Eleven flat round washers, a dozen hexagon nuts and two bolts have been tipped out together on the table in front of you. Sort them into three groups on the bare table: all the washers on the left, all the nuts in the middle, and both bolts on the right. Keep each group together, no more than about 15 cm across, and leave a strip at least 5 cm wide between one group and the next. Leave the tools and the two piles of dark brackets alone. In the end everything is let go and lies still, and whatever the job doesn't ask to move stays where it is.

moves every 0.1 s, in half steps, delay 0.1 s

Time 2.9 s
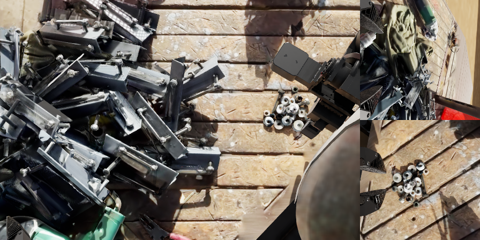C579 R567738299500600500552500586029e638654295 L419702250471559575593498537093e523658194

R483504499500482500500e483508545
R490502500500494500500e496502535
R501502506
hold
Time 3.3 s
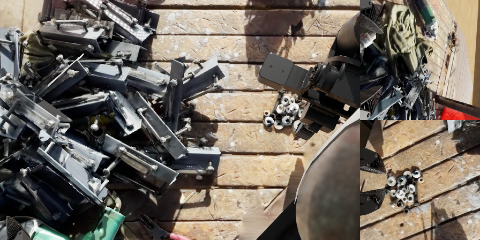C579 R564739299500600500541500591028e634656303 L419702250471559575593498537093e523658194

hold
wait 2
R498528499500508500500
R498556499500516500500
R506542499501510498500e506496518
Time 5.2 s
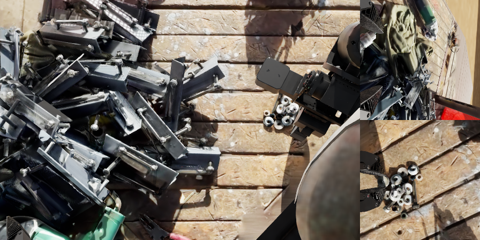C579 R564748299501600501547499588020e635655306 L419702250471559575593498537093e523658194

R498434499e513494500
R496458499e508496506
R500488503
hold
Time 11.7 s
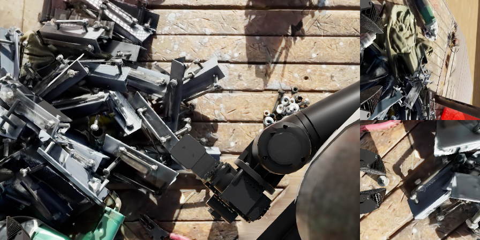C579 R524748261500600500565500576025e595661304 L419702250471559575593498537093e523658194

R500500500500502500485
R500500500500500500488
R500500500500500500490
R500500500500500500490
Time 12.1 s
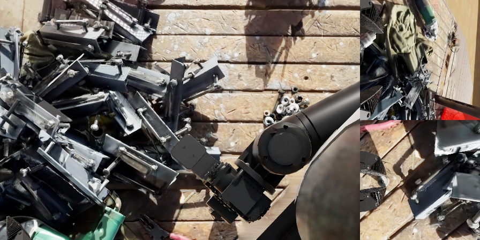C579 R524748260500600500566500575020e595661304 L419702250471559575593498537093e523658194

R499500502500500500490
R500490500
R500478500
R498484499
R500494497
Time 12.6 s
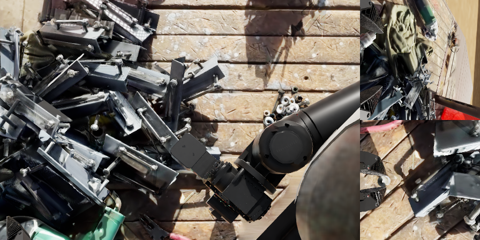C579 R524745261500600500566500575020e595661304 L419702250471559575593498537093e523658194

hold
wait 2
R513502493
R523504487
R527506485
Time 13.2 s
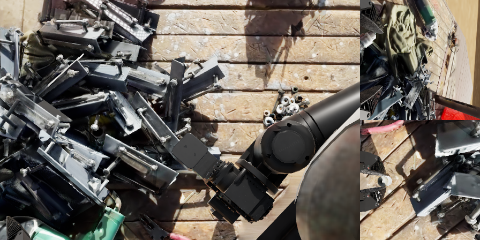C579 R525745260500600500566500575020e596661304 L419702250471559575593498537093e523658194

R521504486
R512502491e501500511
R508504493e496498515
R505508497
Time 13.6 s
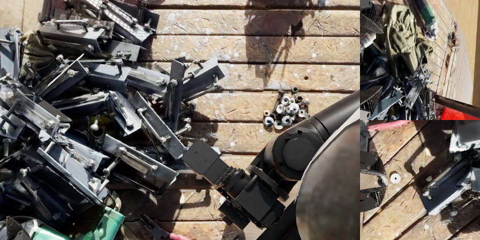C579 R529746258500600500566500575020e599661304 L419702250471559575593498537093e523658194

R508512496
R507510498
R506510499501500498514
R501508498500500500506
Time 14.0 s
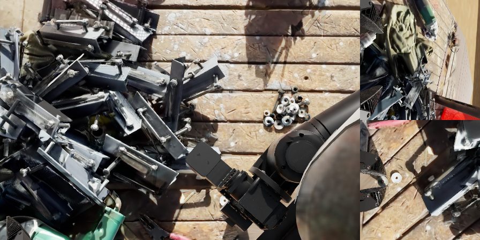C579 R531748257500600500566500575021e598661305 L419702250471559575593498537093e523658194

R500504497e493498509
Re491498511
hold
hold
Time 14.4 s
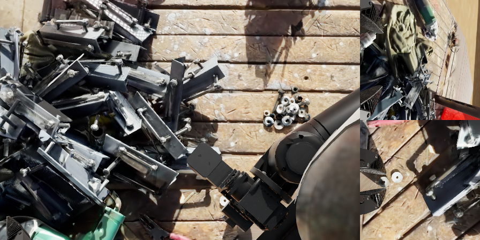C579 R531749257500600500566500575026e598661306 L419702250471559575593498537093e523658194

hold
hold
R499482502
R499464502
R511462521500506500500
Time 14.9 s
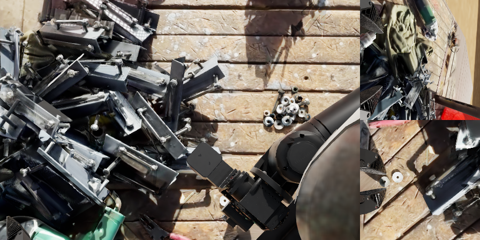C579 R531746257500600500566500575026e599661307 L419702250471559575593498537093e523658194

R527468544500512500500
R552484579500520500500
R563494598498526499500
R573500611500530497500
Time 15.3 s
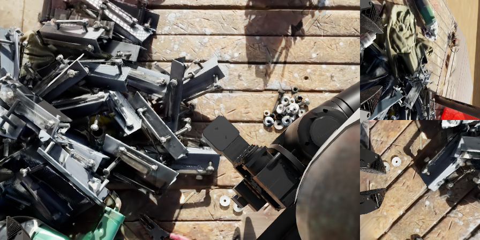C579 R537741268500600500573500568026e609660314 L419702250471559575593498537093e523658194

R570498608500530500500
R571490607500528500500
R572484610500528500500
R554486586500522500500
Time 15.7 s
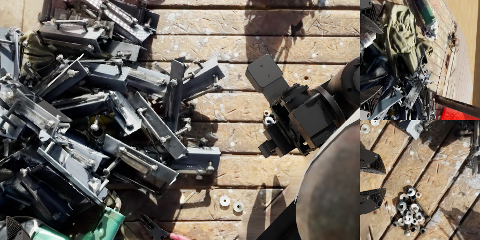C579 R551740291500600500585500552026e626654325 L419702250471559575593498537093e523658194

R542494563501516498500
R519498525500508500500
R508500509
hold
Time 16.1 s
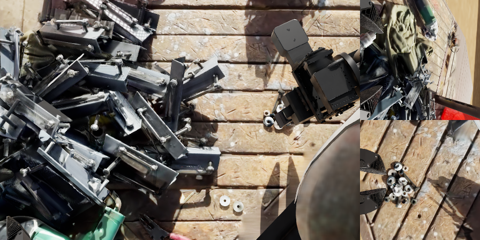C579 R558739301500600500590500544026e635648331 L419702250471559575593498537093e523658194

hold
hold
R500524500
R500546500
R501544498
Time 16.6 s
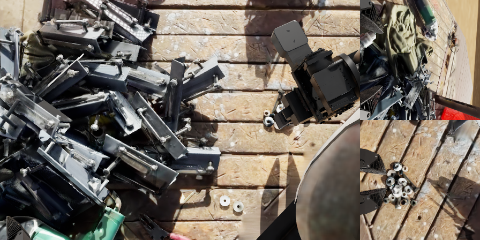C579 R558742301500600500590500543026e635649331 L419702250471559575593498537093e523658194

R500530497
R498520499
R500514500
R498506499500500500484
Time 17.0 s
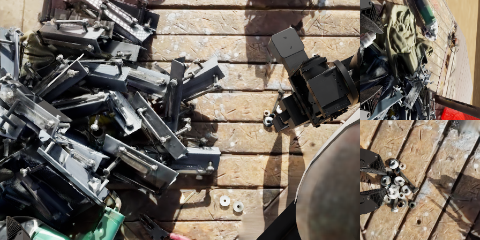C579 R558747301500600500590500543026e634650329 L419702250471559575593498537093e523658194

R497502498500500500484
R497500498500500500487
R498500499500500500491
R500500500500500500491
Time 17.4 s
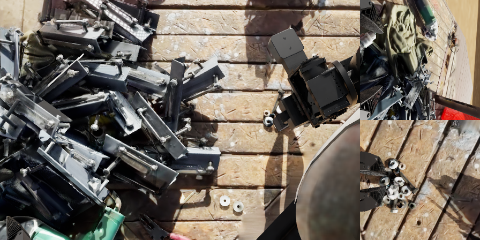C579 R558748301500600500590500543019e633650329 L419702250471559575593498537093e523658194

R500500500500500500491
R500488500
R500474500
R500456500
R499446502
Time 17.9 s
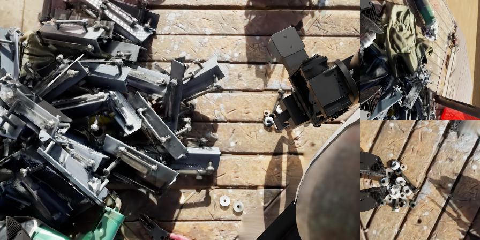C579 R558744301500600500590500543019e634649330 L419702250471559575593498537093e523658194

R498464499
R498488499
hold
hold
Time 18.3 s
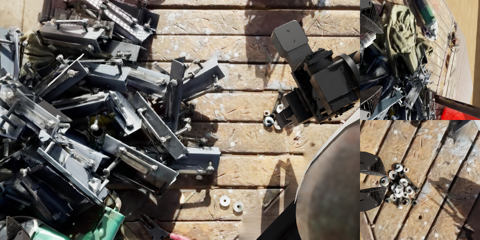C579 R558739301500600500590500543019e634649331 L419702250471559575593498537093e523658194

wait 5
R484500485500486500490
R468502467500472500490
R435506441499454502490
R418514426500442500490
R406510419500438503490
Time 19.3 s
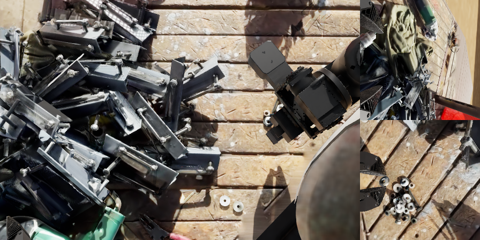C579 R551740292501600500577499564019e624652330 L419702250471559575593498537093e523658194

R408506420500436503490
R409502421502436501490
R408498423502436501490
R427514440502450501490
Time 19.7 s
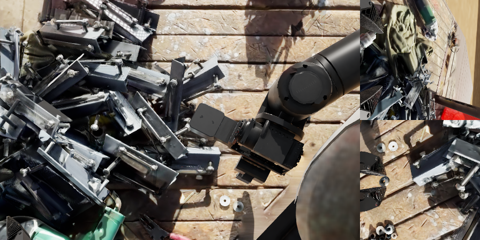C579 R533741275501600499541500591019e599657325 L419702250471559575593498537093e523658194

R445534460502464501490
R476540486503482500490
R490530500503494500490
R499520504503500500514
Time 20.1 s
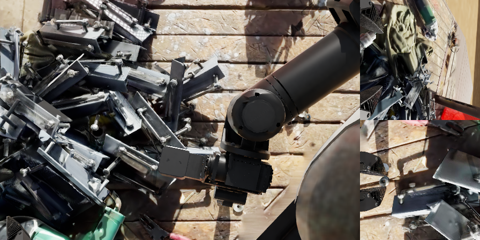C579 R525747268500600499521501598019e582655320 L419702250471559575593498537093e523658194

R497508500502500501507
R497502498e492496507
Re492496507
hold
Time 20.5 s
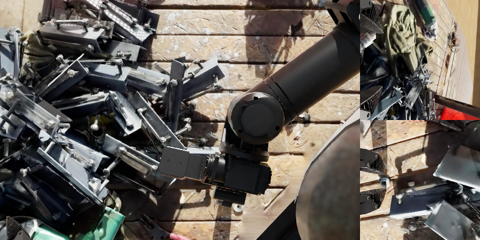C579 R525749268500600500521500598026e581655320 L419702250471559575593498537093e523658194

hold
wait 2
R499482502
R500464500
R514460521499482502500
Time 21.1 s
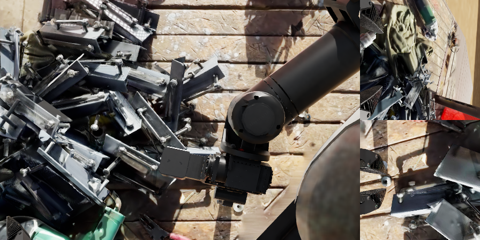C579 R525747268500600500521499598026e581654322 L419702250471559575593498537093e523658194

R529464543499464502500
R550482585502440501500
R563492601500422500500
R572492622504418501500
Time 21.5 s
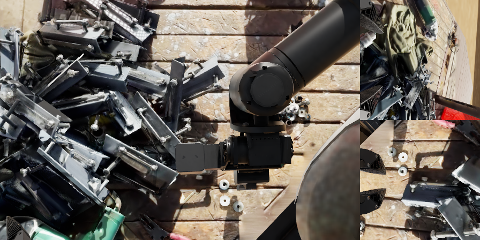C579 R533741278500600498487502599026e583650333 L419702250471559575593498537093e523658194

R568482620503416502500
R555484592503434502500
R538488568504454501500
R522494530500476500500e491464534
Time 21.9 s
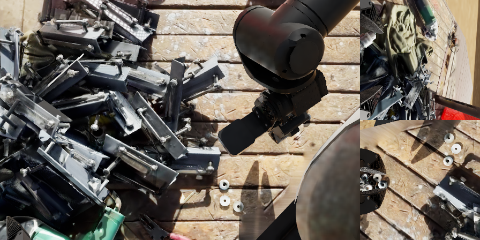C579 R546739298500600499440501580026e584639350 L419702250471559575593498537093e523658194

R504498514502492501500e490480515
R499500504
hold
hold
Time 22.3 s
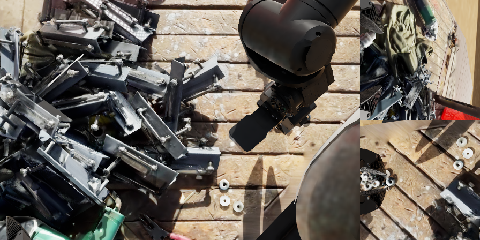C579 R548739301500600500435500576026e583635354 L419702250471559575593498537093e523658194

hold
R495528496500508500500
R491556495500516500500
R500554497500512497500
R504536498
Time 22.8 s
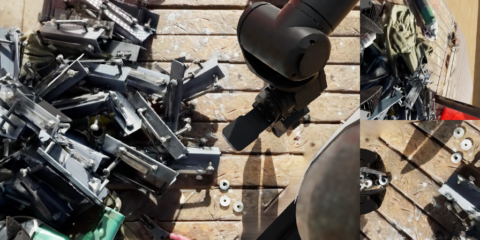C579 R546745301500600500440500580026e583637352 L419702250471559575593498537093e523658194

R501518498
R503512500
R508506503
R512504507
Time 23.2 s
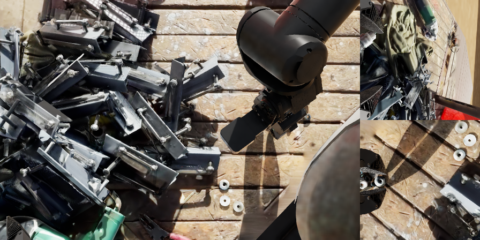C579 R547749300500600500440500580026e583638350 L419702250471559575593498537093e523658194

R512502507
R508502506
R503502505500500500484
R502502504502500501484
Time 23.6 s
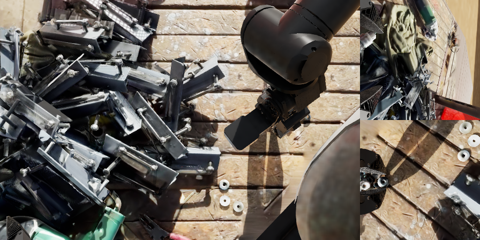C579 R548749301501600499440501580024e584638351 L419702250471559575593498537093e523658194

R500500503502500501487
R502500501500500500490
R503502500500500500490
R502502501500500500490
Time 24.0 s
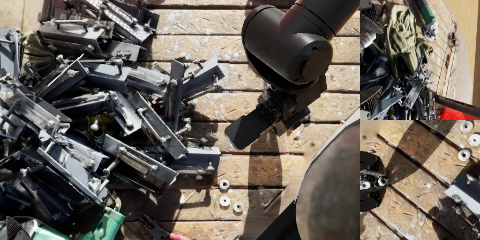C579 R548749302500600500440500580020e585638351 L419702250471559575593498537093e523658194

R502488501
R502474501
R497450500
R494434501
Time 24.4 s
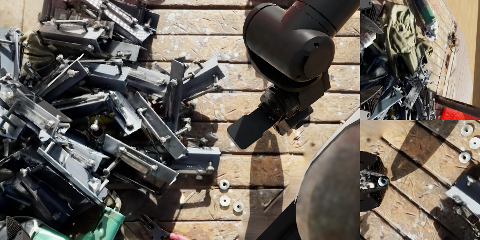C579 R549746302501600500440500580020e585637352 L419702250471559575593498537093e523658194

R492456501e495480516
R492484501e490486510
R499498504
hold
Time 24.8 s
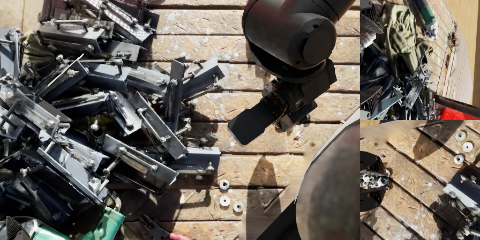C579 R549739302500600500440500580020e585634355 L419702250471559575593498537093e523658194

hold
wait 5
R490502480500518500490
R481502462500536500490
R470510431498564499490
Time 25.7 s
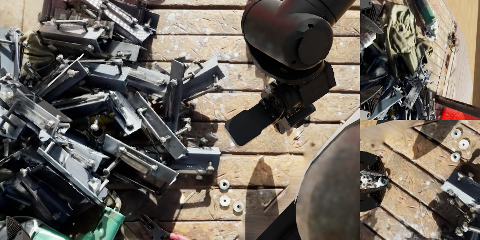C579 R547738300500600501447499585020e585637352 L419702250471559575593498537093e523658194

R462514412498582499490
R465516399497588498490
R467512400497588498490
R467508400497588498490
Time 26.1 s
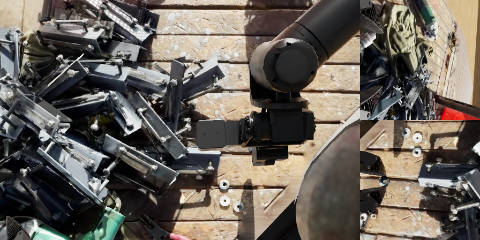C579 R538740284499600502502498600020e589648339 L419702250471559575593498537093e523658194

R466504397496586499490
R476520417496566499490
R487536436497548498490
R495540473500524497490
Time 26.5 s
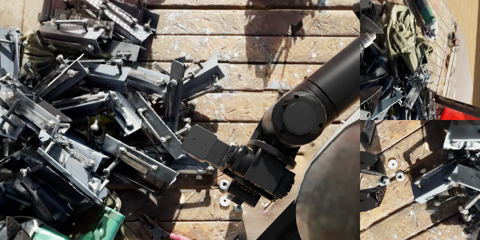C579 R531743267499600500553500585020e594657322 L419702250471559575593498537093e523658194

R503532487498506499490
R502522504500500500514
R503512500500500500506
R501504498
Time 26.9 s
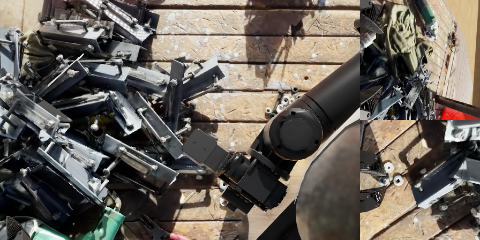C579 R530748264500600500559500581024e594659317 L419702250471559575593498537093e523658194

hold
hold
hold
R502484501
R502466501
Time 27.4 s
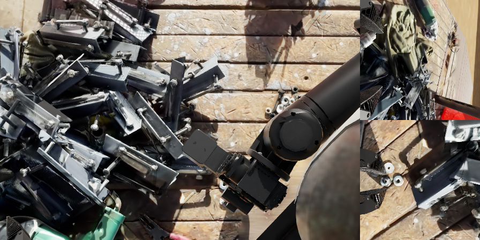C579 R530748264500600500559500581026e595659317 L419702250471559575593498537093e523658194

R512462517500518500500
R524468534500536500500
R547484560500558500500
R557494576498574499500
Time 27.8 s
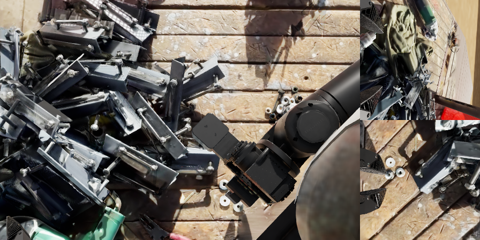C579 R533741269499600500573500569026e602659318 L419702250471559575593498537093e523658194

R568500584500582497500
R565494582498582499500
R568490579498582499500
R566488585500582500500
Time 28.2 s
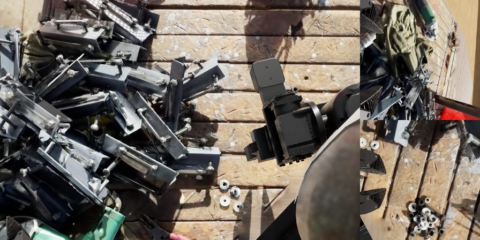C579 R545740286500600500599500517026e622657317 L419702250471559575593498537093e523658194

R552492564500562500500
R540496547498544499500
R518498522500522500500
R508500509500508500500
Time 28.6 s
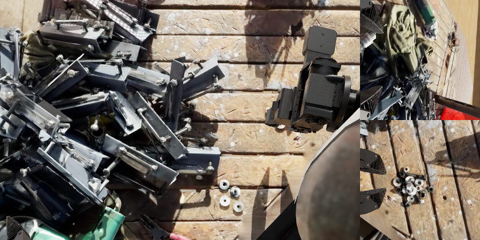C579 R554739298500600500597500477026e633655314 L419702250471559575593498537093e523658194

hold
hold
hold
R498528503500508500500
R498558503501516498500
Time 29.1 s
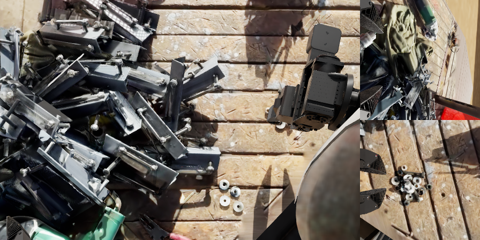C579 R554739298499600500597500474026e634655314 L419702250471559575593498537093e523658194

R503554500500510497500
R504536498
R500518503
R499510502
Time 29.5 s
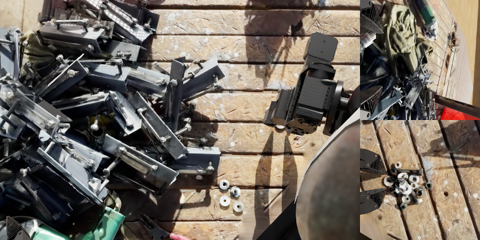C579 R554748298500600500595500469026e632656311 L419702250471559575593498537093e523658194

R499504507
R502502514
R503502515
R502502514
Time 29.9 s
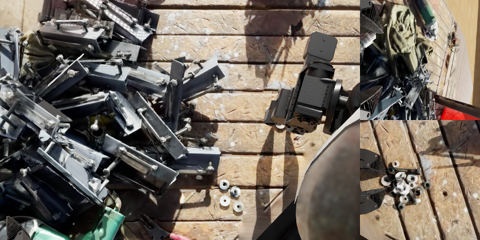C579 R555749299500600499595499469026e632656311 L419702250471559575593498537093e523658194

R501502508502500501484
R499500507502500501484
R501500506501500498487
R502502504501500498490
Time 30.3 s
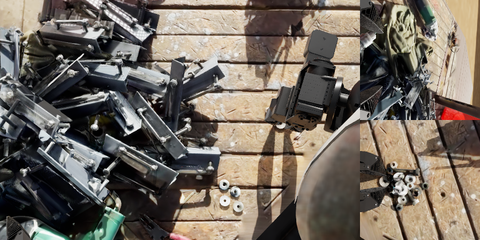C579 R555749300500600499595500469020e632656312 L419702250471559575593498537093e523658194

R499502504500500500490
R499502504502500501490
R500488503
R500474503
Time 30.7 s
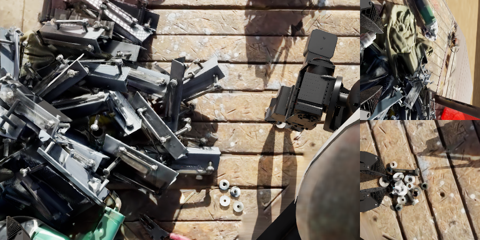C579 R554749301500600500595500469020e632655312 L419702250471559575593498537093e523658194

R501452498
R501436498
R500456497
R500486497
